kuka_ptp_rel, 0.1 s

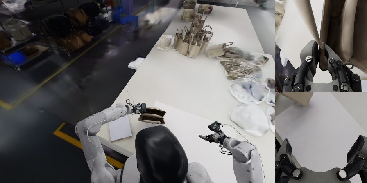R joints 6 48 24 -127 25 -31 67, 255 -440 366, 74 30 -60, 40 -91 4, 126. L joints -30 -68 52 -88 22 -10 23, 528 -25 293, 32 -82 -47, -81 2 -58, 10. Camera -87 78 1230, 66 -4 -75, -7 -100 0

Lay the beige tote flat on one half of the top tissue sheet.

L: PTP_REL {A1 1.35, A2 -0.66, A3 -1.54, A4 0.71, A5 0.91, A6 0.91, A7 -0.68}
L: GRIP(0.0)
